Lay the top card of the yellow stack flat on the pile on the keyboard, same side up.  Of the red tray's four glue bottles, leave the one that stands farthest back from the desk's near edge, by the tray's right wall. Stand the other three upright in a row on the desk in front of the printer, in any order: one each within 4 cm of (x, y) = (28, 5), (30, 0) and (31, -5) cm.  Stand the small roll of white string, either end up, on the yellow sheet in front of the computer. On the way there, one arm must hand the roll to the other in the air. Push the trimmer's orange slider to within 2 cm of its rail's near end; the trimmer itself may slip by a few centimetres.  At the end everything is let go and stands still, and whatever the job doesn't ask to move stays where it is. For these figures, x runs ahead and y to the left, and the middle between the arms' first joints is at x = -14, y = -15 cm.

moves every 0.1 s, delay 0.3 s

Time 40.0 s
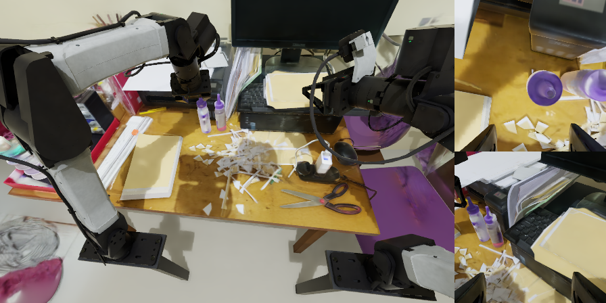C553 R543574352447536577583501556063 L465601377494590542599501512051

L420499464499504501500
L422500464498505501500
L424502464498506500500
L427503464498508500500
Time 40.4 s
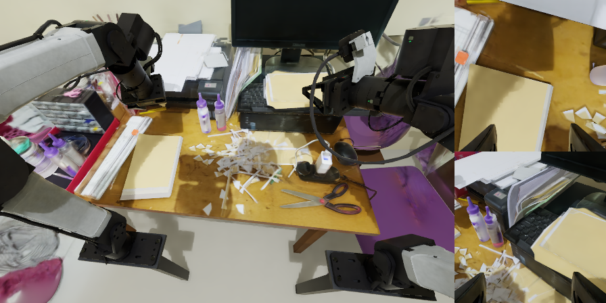C553 R543574352447536577583501556063 L435598367491590543598500520051

L431505464497509500500
L436505466498511499500
L436508468498511499500
L434508471499512499500
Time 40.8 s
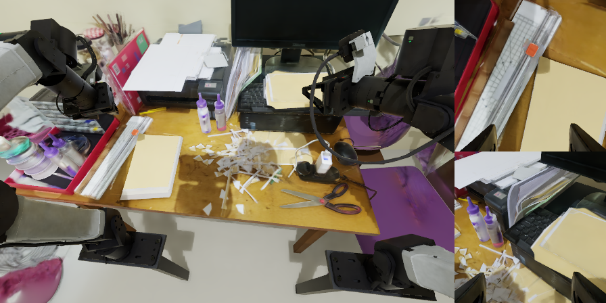C553 R543574352447536577583501556063 L401596355487590542596501526051

L436509478500512499500
L439506484502512499500
L457503491503512500500
L472501495503511500500
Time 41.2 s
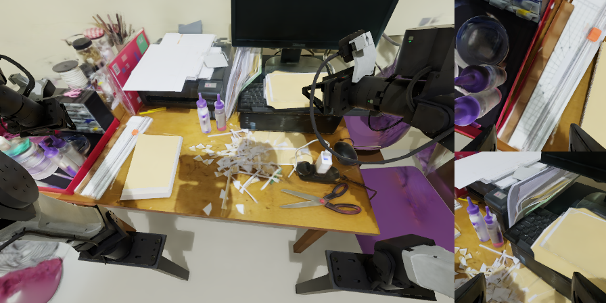C553 R543574352447536577583501556063 L378598345488592538596501527051

L491498500503509500500
L499497502503507500500
L503497502503505499500
L503498501502503499500
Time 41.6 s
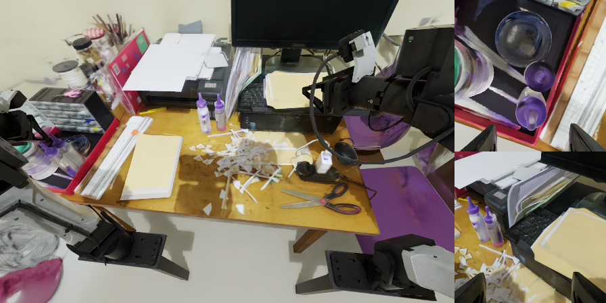C553 R543574352447536577583501556063 L362600340491592539598501522051

L503498501
L503499501
L502498501
hold
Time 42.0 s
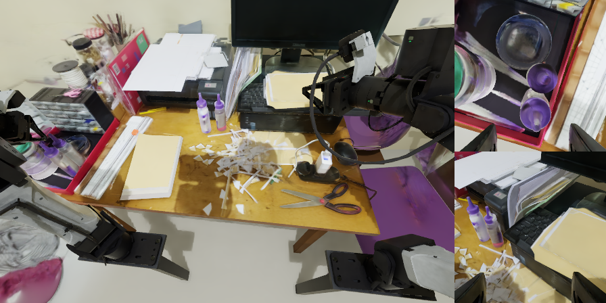C553 R543574352447536577583501556063 L361600340492591540598501518051

hold
hold
hold
hold
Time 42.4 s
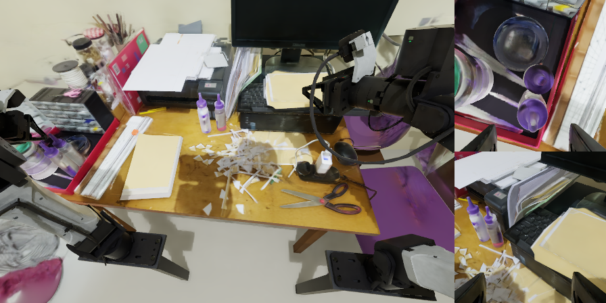C553 R543574352447536577583501556063 L362600341493591541599500517051

L502514497499500499500
L504527495498500498500
L506542495498500497500
L508549494498500497500
L506541495
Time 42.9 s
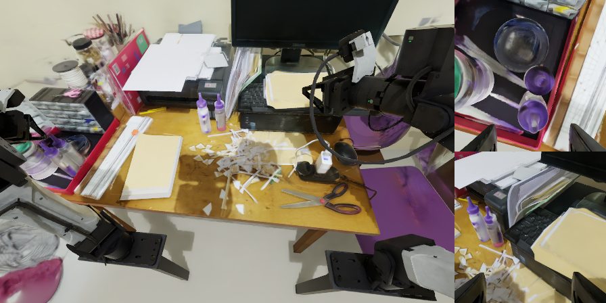C553 R543574352447536577583501556063 L361602341492590542599501517051

L505533496
L503524498499500499500
L503522498
L505517497
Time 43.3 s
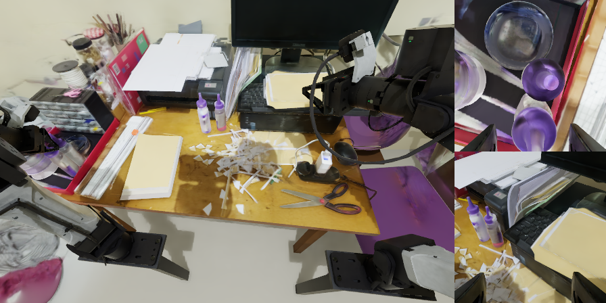C553 R543574352447536577583501556063 L361613341493590542599500517051

L505514496
L505512496
L505512496
L505512496
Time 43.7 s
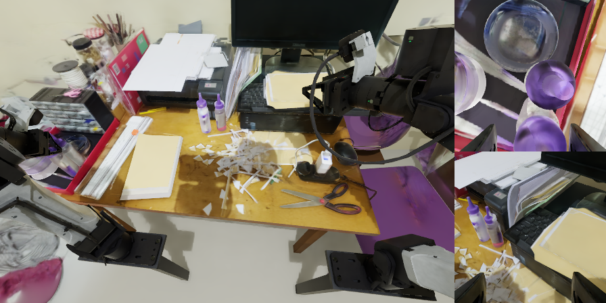C553 R543574352447536577583501556063 L361615341492590542599501517051

L505511496
L505509497
L502505498
L501502499
hold
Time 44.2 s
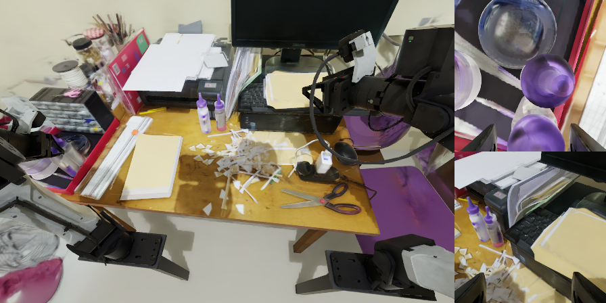C553 R543574352447536577583501556063 L362617340494591541599499517051

hold
hold
L500500500500500501460
L500500500501500501460
L500500500500500500469
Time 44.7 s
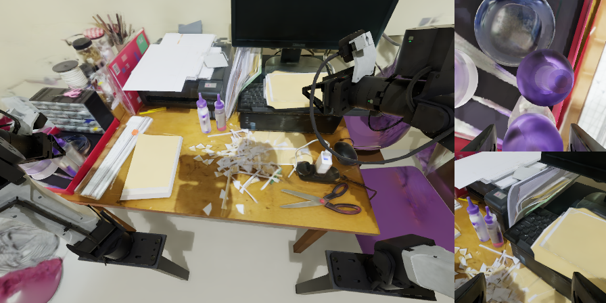C553 R543574352447536577583501556063 L362618340494591541599499517051

L500500500500500500469
L501500500500500500469
L497486500501500501490
L493472501502499503490
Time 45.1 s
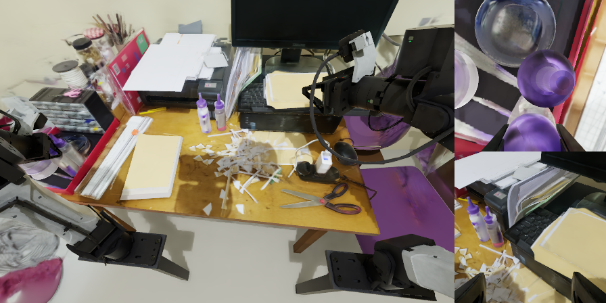C553 R543574352447536577583501556063 L362618340494591541599499517031

L495455498502500503490
L493440499504500505490
L511446493505501507490
L530457488505503507490
L557472495504506505490
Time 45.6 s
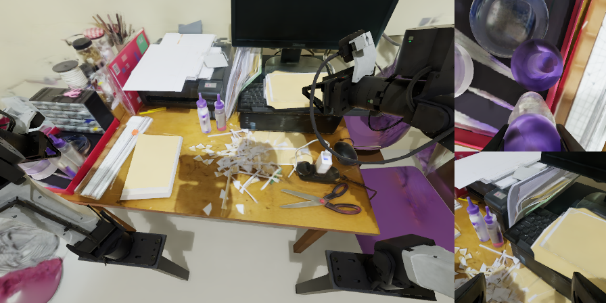C553 R543574352447536577583501556063 L364612338498592538598495517031

L574486505502508502490
L578496523500510499490
L572500532499509498490
L567502537499508499490
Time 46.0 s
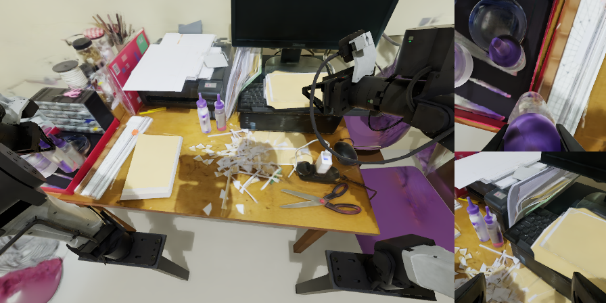C553 R543574352447536577583501556063 L375603335494591542599501512031

L565502538499506500490
L565502539499505500490
L564504541499504500490
L564501544500504500490
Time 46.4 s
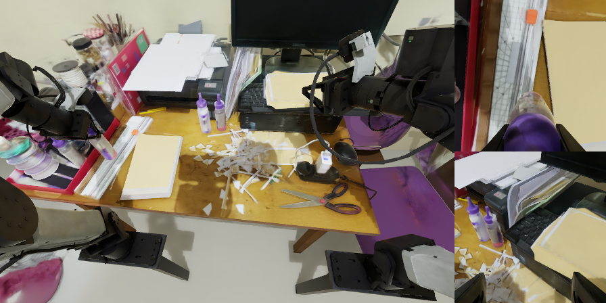C553 R543574352447536577583501556063 L405603349505591542599500488031

L563494549502504501490
L564490552504505501490
L565490553505505500490
L560494547505505500490
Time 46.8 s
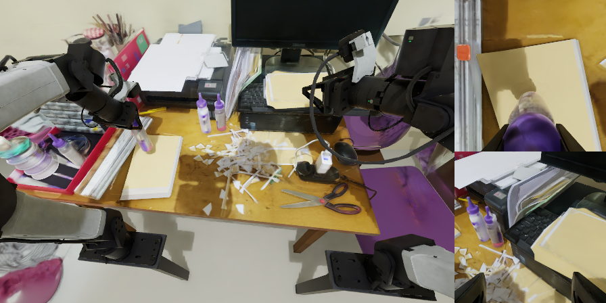C553 R543574352447536577583501556063 L426608359511593536597499475031

L555497543504505500490
L539508532503502501490
L526516525504499500490
L513516517504497500490
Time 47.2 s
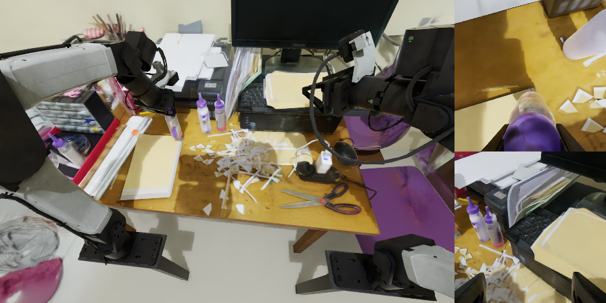C553 R543574352447536577583501556063 L450611375515593534593499463031

L507514511503496501490
L503512505501497501490
L503508504501497501490
L503502503
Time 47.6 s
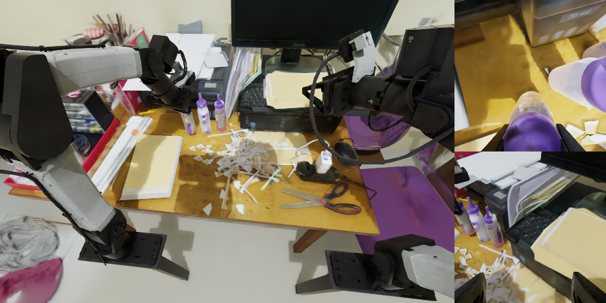C553 R543574352447536577583501556063 L456616382517591538592499461031

L502500503
L502499502
L503499502
L503500502
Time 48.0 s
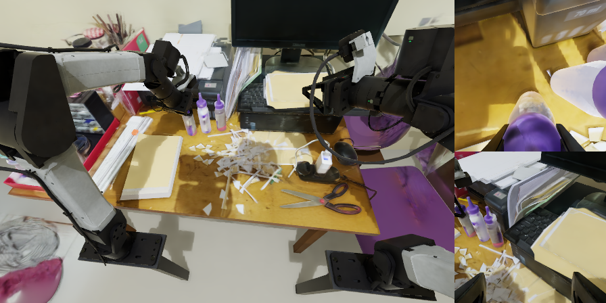C553 R543574352447536577583501556063 L457619382516591538593499463031

L502499502
L501499502
L500499502
L500499502
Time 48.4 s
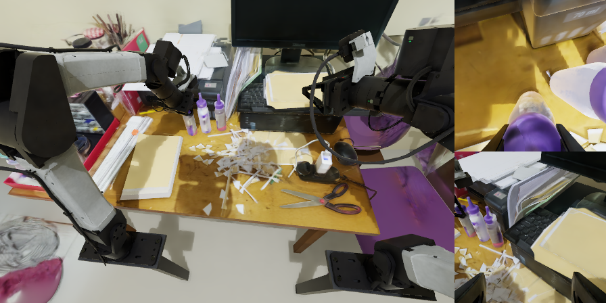C553 R543574352447536577583501556063 L457619382515591539593500463031

L500499502
L500499502
L500499502
L500499502
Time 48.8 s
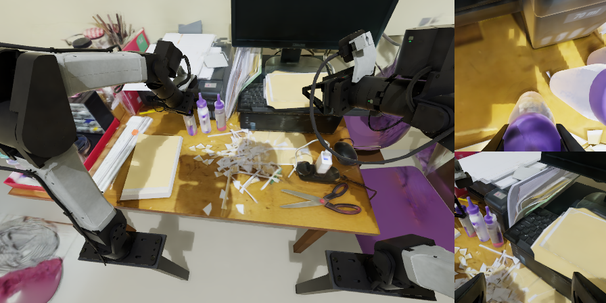C553 R543574352447536577583501556063 L457619383515591539593500464031

L500499502
L500499502
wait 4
L500499500500500500521
L500499500500500500521
L500499500500500500518
hold
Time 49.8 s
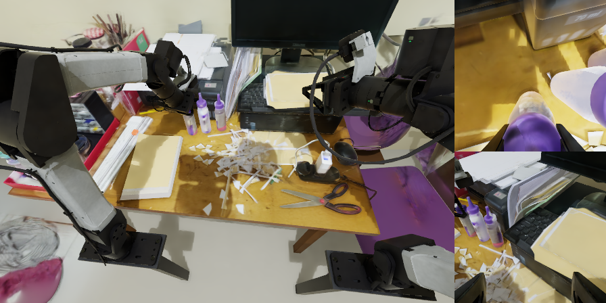C553 R543574352447536577583501556063 L457619383515591539593500464033

L501498500
hold
L499491496
L498484492
L495468486
L493452483503501498500
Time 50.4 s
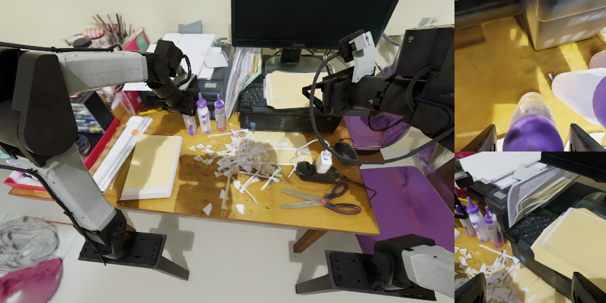C553 R543574352447536577583501556063 L457619383514591539594501465051

L482452486508499497493
L472462490511498496493
L450489489512495496480
L433514486511494496484
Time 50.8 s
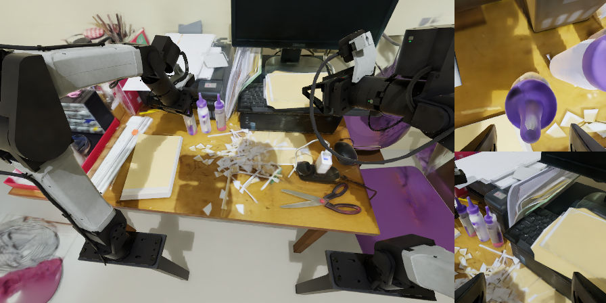C553 R543574352447536577583501556063 L455611378513592537594501465049

L426530485508495496477
L428533486507498496484
L436536492505502497487
L442539496503504497494
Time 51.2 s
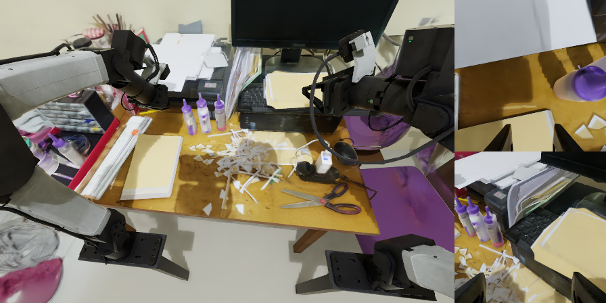C553 R543574352447536577583501556063 L434609378511584554597502476021

L452540501501507498495
L458546501497508498500
L474537499497508498495
L484524499499507498500
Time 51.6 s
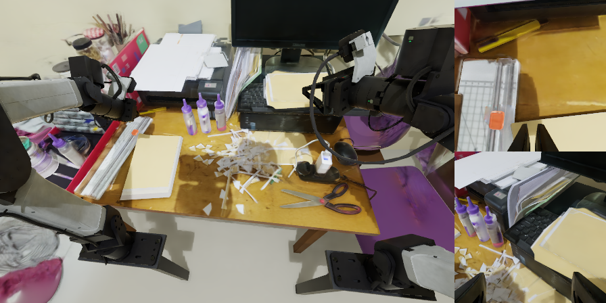C553 R543574352447536577583501556063 L412617379509579560598503482006

L495508500502506498500
L499502500502505498500
L502500500502504498500
L501500500502503498500
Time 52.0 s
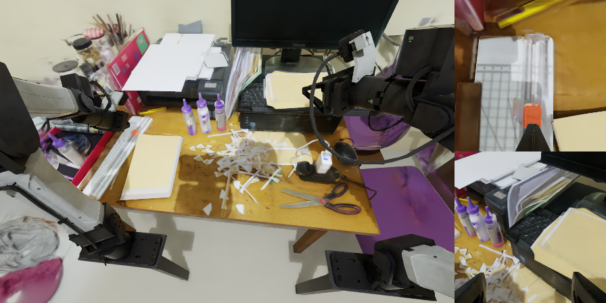C553 R543574352447536577583501556063 L401629380512582557598501479000

hold
hold
hold
L502501499
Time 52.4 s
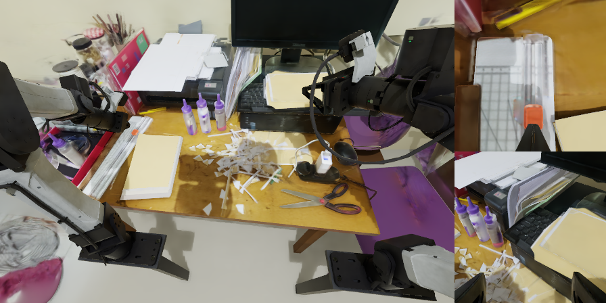C553 R543574352447536577583501556063 L401629380513581557597501477000

L501501498
L501502498
L500502498
L500502498
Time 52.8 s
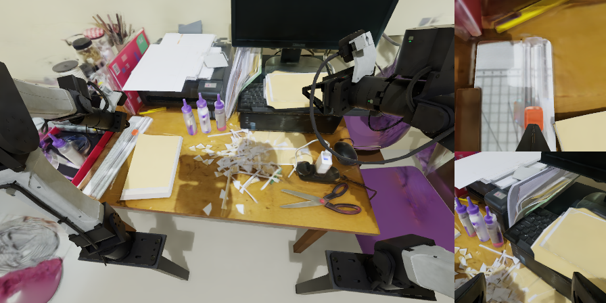C553 R543574352447536577583501556063 L401629380515580558597500475000

L500502498
L502510499
L504517501
L505524499
L505526496496499499500
L504523496497499500500
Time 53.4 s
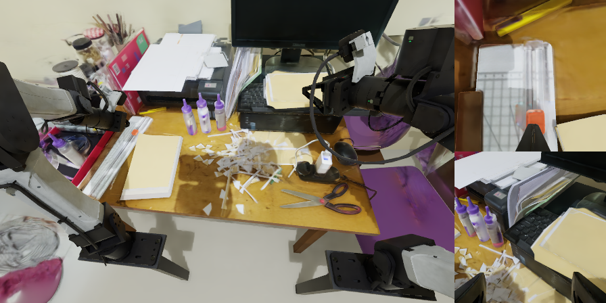C553 R543574352447536577583501556063 L401629382514579560597501475000

L504520496
L504517496
L504515496497499500500
L503511497497499500500
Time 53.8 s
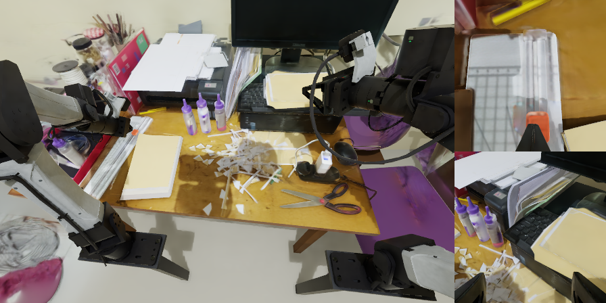C553 R543574352447536577583501556063 L401636381515579560597501475000

L503509496497499500500
L504509495497499500500
L504509495497499500500
L504509495496499500500
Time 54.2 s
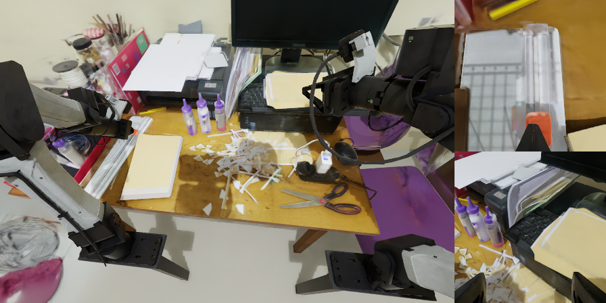C553 R543574352447536577583501556063 L401638382515579560597501475000

L504509495496499500500
L504509495496499500500
L503508495496499499500
L503508495497499499500
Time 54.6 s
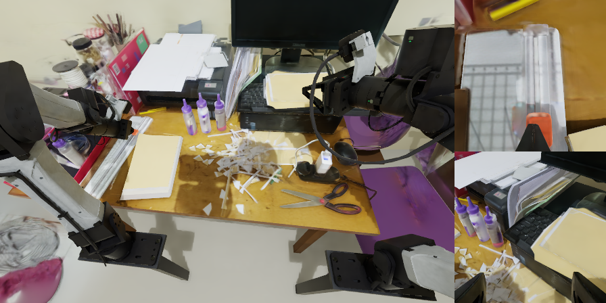C553 R543574352447536577583501556063 L401638382514579560597501475000

L503508495497499499500
L503508494497500499500
L503508494497500499500
L503508495497500499500
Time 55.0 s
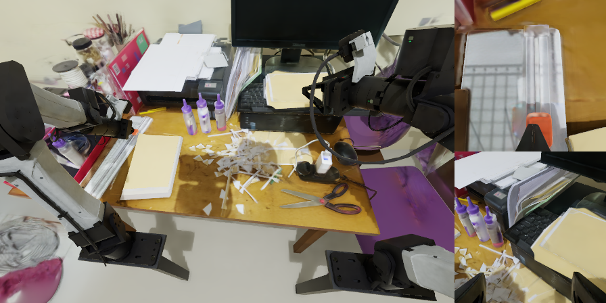C553 R543574352447536577583501556063 L401638382513579560597502476000

L500508485495499499500
L498508476493499500500
L493507462491498500500
L489507452489497501500
L488507449489497501500
L487508448489498502500
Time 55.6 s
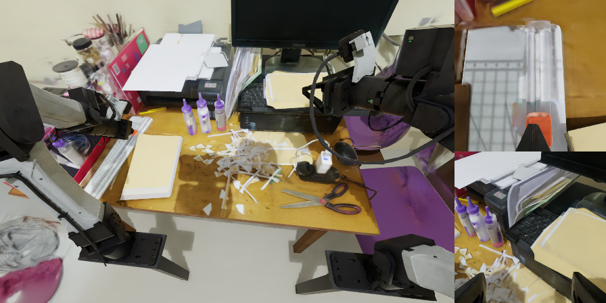C553 R543574352447536577583501556063 L401638378512581558598501478000

L487508448489498502500
L487507447489498502500
L487507447489498503500
L487507448489498503500
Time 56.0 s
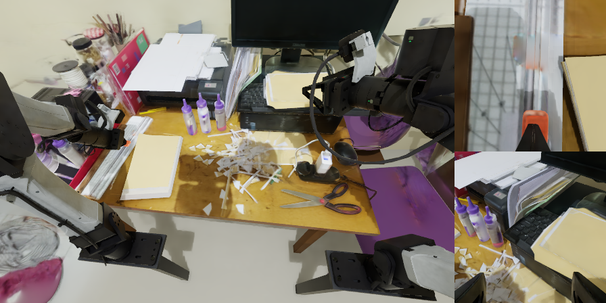C553 R543574352447536577583501556063 L398638366510585551598499482000

L487507448488499503500
L486507447488499503500
L486507447488499504500
L485507447488499504500
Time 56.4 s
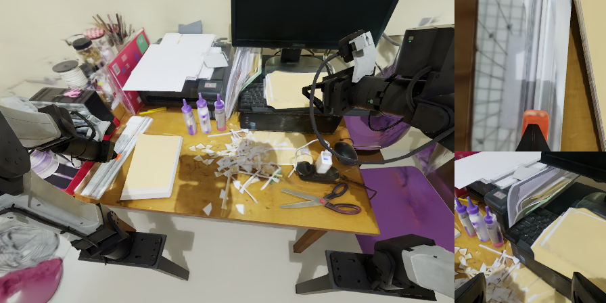C553 R543574352447536577583501556063 L393638349508591541599497487000

L485507446488498505500
L484507445488498505500
L485507452489499505500
L488507458489500505500
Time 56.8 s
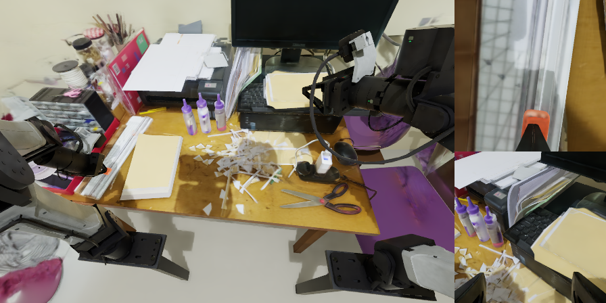C553 R543574352447536577583501556063 L390638335507594533600496491000

L491507470491501505500
L493507478493501505500
L495498483495500504500
L495490484496499503500
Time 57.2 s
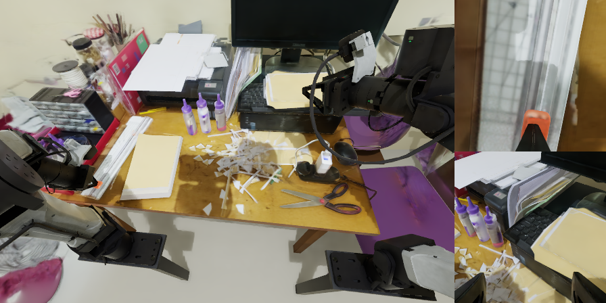C553 R543574352447536577583501556063 L387638325505596527600497493000

L493471488499497503514
L489452498505495503506
L469426516514491509508
L456411527518487512505
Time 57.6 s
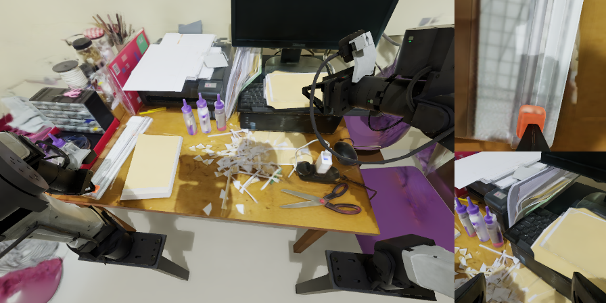C553 R543574352447536577583501556063 L389638320507598520600494494002

L453407530519484511517
L453408530519481509512
L444420532518480507518
L435433532516479506513
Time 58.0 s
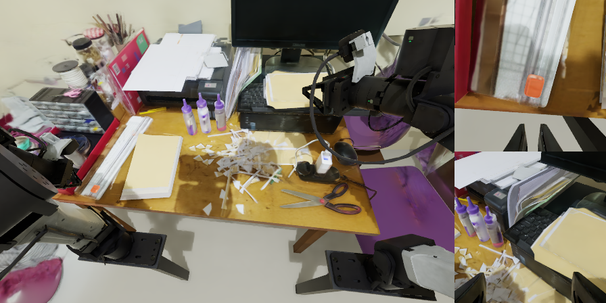C553 R543574352447536577583501556063 L384621320504597522600495502014

L426453532512480505517
L422466531510481504511
L419476531508482504515
L415478530507482505510
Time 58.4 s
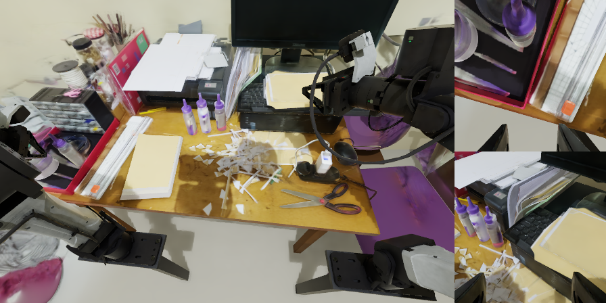C553 R543574352447536577583501556063 L363600330494594533597498523041

L420477526507484507512
L426477521506484507508
L445476512505488507507
L458476507505490507500
